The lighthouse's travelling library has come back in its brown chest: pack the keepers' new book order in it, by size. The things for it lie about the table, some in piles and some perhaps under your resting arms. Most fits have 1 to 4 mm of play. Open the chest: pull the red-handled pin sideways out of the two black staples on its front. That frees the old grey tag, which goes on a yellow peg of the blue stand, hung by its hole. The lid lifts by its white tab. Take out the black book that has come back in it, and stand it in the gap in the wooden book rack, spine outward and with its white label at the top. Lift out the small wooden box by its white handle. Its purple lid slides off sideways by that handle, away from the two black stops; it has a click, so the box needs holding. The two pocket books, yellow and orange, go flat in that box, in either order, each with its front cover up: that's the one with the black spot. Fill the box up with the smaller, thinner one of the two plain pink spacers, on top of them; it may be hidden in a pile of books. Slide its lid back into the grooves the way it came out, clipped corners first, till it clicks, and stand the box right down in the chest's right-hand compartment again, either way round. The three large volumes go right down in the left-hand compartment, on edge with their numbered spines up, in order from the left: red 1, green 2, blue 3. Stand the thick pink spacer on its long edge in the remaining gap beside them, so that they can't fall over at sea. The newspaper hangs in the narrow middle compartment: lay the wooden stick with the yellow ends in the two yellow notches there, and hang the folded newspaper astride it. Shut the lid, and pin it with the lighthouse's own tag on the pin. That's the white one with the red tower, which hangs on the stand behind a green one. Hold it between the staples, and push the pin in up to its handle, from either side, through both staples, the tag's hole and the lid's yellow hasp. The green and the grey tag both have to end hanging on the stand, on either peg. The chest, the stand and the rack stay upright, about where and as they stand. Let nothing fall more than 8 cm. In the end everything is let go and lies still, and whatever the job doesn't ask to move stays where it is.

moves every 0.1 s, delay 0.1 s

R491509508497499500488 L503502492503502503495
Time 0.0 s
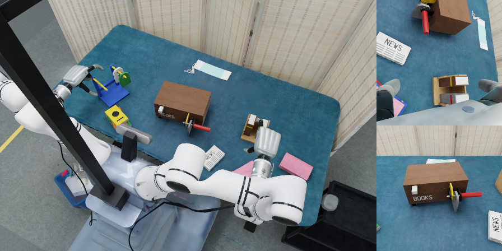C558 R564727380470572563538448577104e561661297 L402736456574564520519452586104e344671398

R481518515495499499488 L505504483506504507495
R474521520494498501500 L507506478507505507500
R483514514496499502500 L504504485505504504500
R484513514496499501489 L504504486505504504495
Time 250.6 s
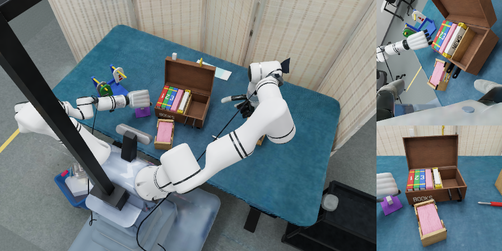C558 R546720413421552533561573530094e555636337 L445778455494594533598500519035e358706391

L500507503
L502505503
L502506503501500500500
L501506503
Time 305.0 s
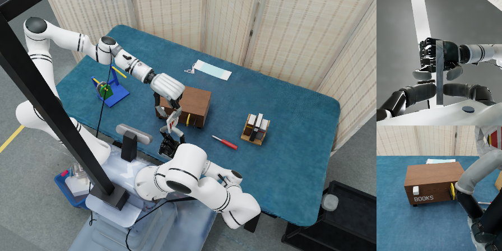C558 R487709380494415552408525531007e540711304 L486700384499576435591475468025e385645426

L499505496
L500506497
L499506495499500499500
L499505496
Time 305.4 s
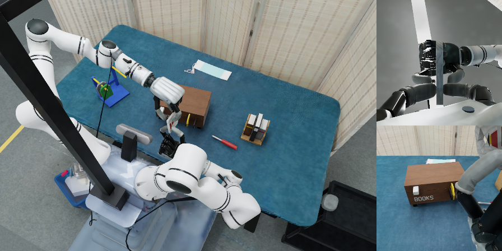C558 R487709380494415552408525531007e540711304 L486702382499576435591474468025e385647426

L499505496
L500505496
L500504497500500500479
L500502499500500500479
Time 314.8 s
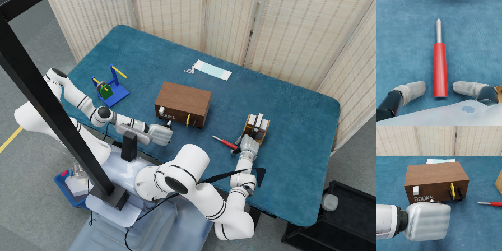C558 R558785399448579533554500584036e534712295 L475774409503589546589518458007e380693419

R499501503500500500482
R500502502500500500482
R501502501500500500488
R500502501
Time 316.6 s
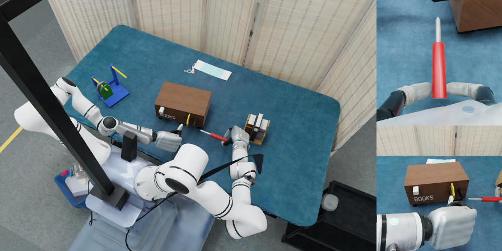C558 R544773404439576521538505592016e544704297 L491770401518581555587513452007e388702415

R494490510500493500490 L512507492498499502500
R496492508500495500490 L510505495
R496493506500496500490 L509503496499499500500
R496494505 L508503497498499501500
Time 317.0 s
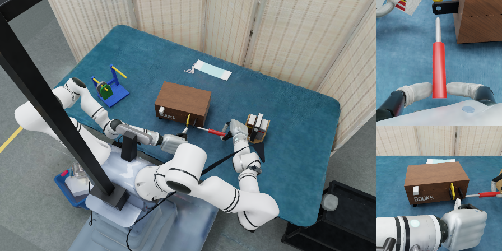C558 R542770408438577517531505595016e550699301 L494772399516583554587514453007e395702416

R497495505500498501490 L507503496e513499501
R497495505500498501490 L506502497
R499497503 L505503499495496505500
L505503501489493510500
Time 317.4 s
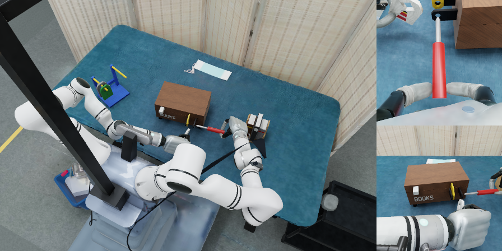C558 R541768409437577515528505596016e553696303 L496774398510586550588516455007e401701417

L505498502493495506500
L503498501
Le504497501
L501500498e504497502
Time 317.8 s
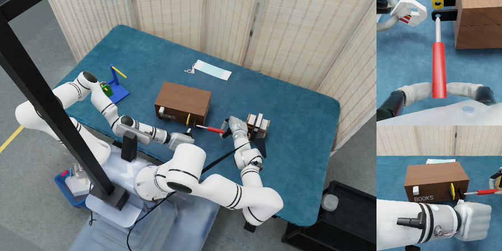C558 R541768409437576515529505596016e553696303 L498774399503589545589518458007e407697419

hold
hold
hold
hold
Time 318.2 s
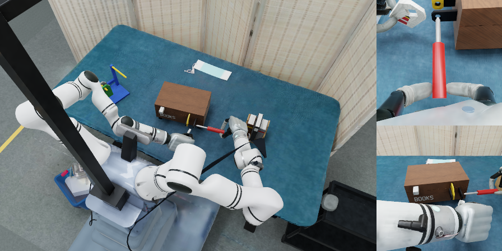C558 R541768409437576515529505596016e553696303 L498774398504589545589518458007e408696419

hold
R499501499 L502500508
R499503499 L504499515500500501500
R499503499 L504498512
R500502499 L504499508
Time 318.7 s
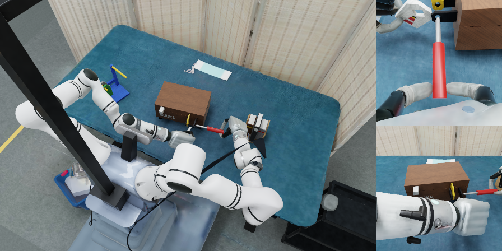C558 R541768409437576515529505596016e553696304 L499774403503589546589519458007e408695420

L504500508500500500500
L504499512
L503499506
L502499504500500501500e506495502
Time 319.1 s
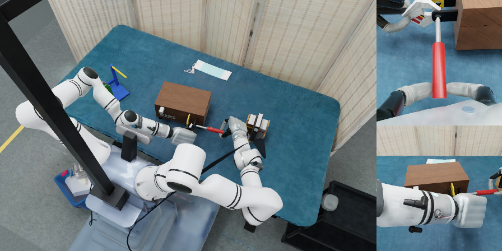C558 R541768409437576515529505596016e553697303 L500774406502589546589519459007e408693421

L503499505e506494502
L503500507
L502500507
L503499506501500500500
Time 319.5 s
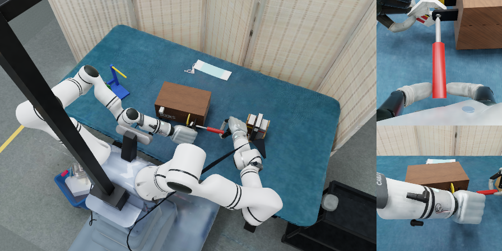C558 R541768409437576515529505596016e553697303 L501774408501589546589520459007e409692422

L502499504
hold
hold
hold
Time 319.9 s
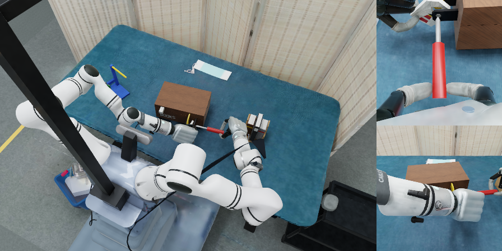C558 R541768409437576515529505596016e552697303 L501774409501589547589520459007e409691422

hold
R499500500
R498500501
R495499501
R493499502
R495500502
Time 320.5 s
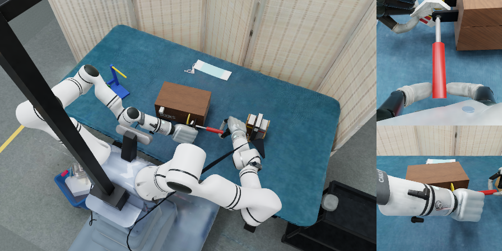C558 R539768410437576515529505596016e552698303 L501774409501588547589520459007e409691422

R495500502
R494500502
R494499501
R497499501
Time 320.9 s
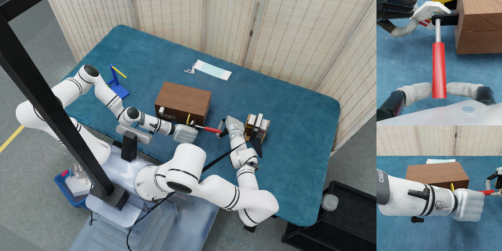C558 R538769410437576515529505596016e550700303 L501774409501588547589520459007e409691422

R498499501
R498499501
R498499501
R498499501
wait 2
R496499501
R493500502
R494500502
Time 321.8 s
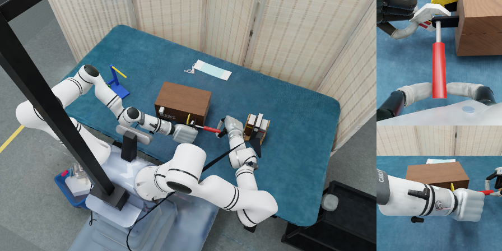C558 R536768411437576515528505596016e549701303 L501774409501588547589520459007e409691422

R495500501
R495500501
R495501501
R496501501
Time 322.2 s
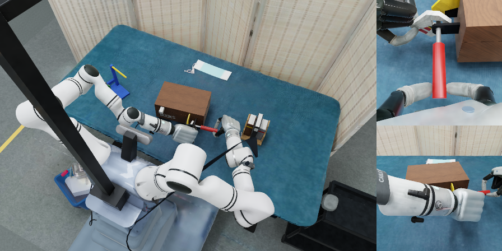C558 R533768411437576515528505596016e547703303 L501774409501588547589520459007e409691422

R496501501
R496501501
R496501500
R495501500
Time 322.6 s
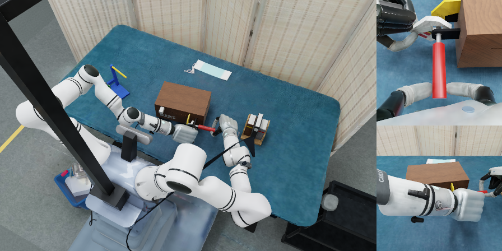C558 R531768412437576515528505596016e546705304 L501774409501588547589520459007e409691422

R496501501
R496501501
R496501501
R496501500
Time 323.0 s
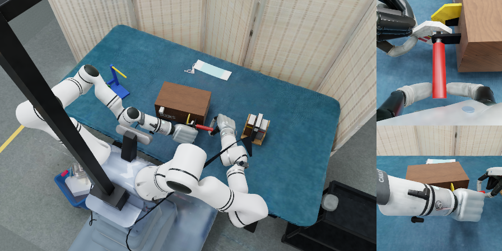C558 R528768413437576515528505596016e544707304 L501774409501588547589520459007e409691422

R495501501
R494501501
R495501501
R500500500
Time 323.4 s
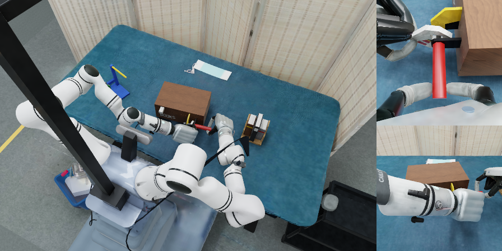C558 R527768413437576515529505596016e542709304 L501774409501588547589520459007e409691422

R500500500
hold
hold
hold
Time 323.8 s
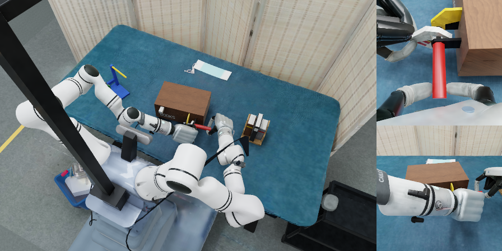C558 R526768413437576515529505596016e542709304 L501774409501588547589520459007e409691422

R500501500500500500525 L500500500500499500520
R500501500500500500525 L500500500500499500520
R500500500500500500515 L500500499500500500510
R500501499500500500505
R501501499
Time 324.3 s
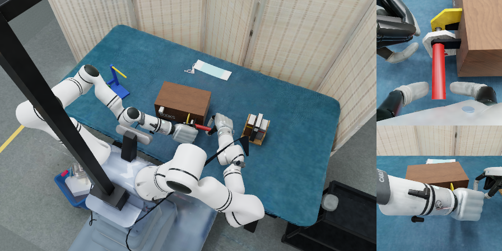C558 R526768414437576515528505596028e542709304 L501774410501588547589520460014e410691422

R501500500
hold
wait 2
R508491498 L500488494
R515482496 L500476487
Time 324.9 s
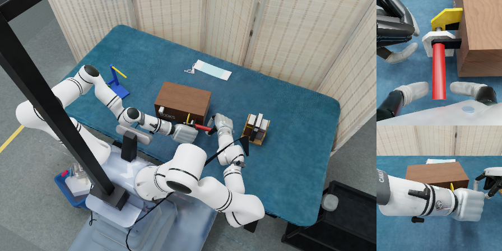C558 R527767413437576515529505596028e544707304 L501772408501589547589520460014e410689423

R518473497500499499510 L503464499497500498512
R516469497500498499510 L505459515495500496512
R508461499500500500524 L504455533495499494523
R501456501500501500521 L501456536493500494519
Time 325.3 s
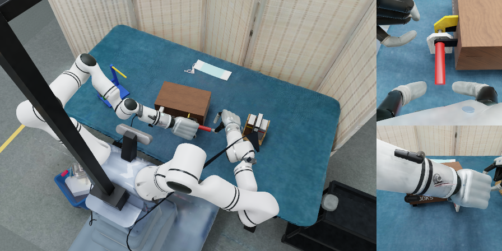C558 R534755411437576514529506596044e551698303 L503756411506591541590513458031e409678427

R498472502501500499511e510485501 L501466523498499499525e495461507
R500491501e505492501 L503476506504499503520e518461503
R500501498 L505483492505502503511
L502488496503500503500
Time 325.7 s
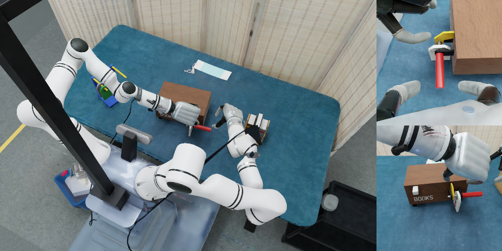C558 R533748412437576515529505596052e554694303 L504745415505591541590514458054e408665429

L501490500503499502500
L502491498503500502500
L501493499
L501492499502500501500
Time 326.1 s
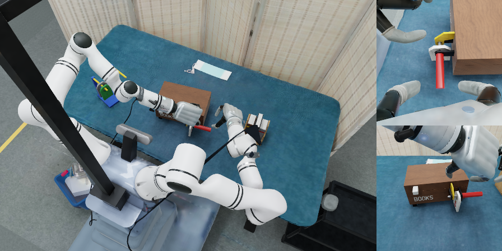C558 R533748412437576515529504596052e554694302 L505742414503590544589517458054e414659428

L501493500502499501500
L501493499502500502500
L500496500e507488496
L500498501
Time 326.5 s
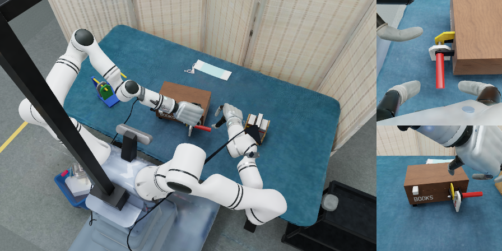C558 R533748412437576515529504596052e554694302 L505739413501589546589520459054e416655427

L500499502
L500499502
hold
hold
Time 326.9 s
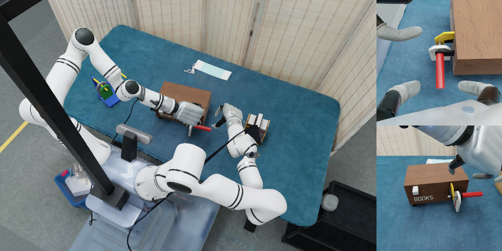C558 R533748412437576515529504596052e554694302 L505739413501589546589520459054e417653426

hold
hold
hold
hold
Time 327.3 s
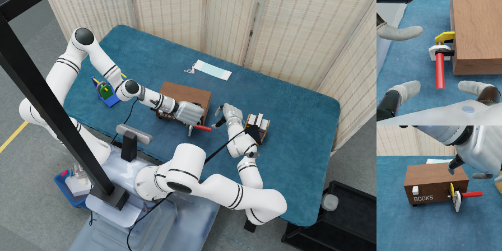C558 R533748412437576515529504596052e554694302 L505739413501589546589520459054e417653426

hold
hold
hold
hold
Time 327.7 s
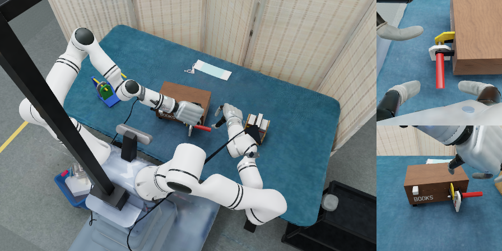C558 R533748412437576515529504596052e554694302 L505739413501589546589520459054e417653426

hold
hold
hold
hold
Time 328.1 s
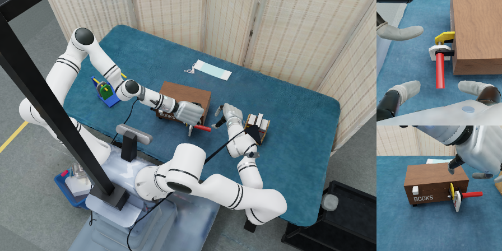C558 R533748412437576515529504596052e554694302 L505739413501589546589520459054e417653426

done
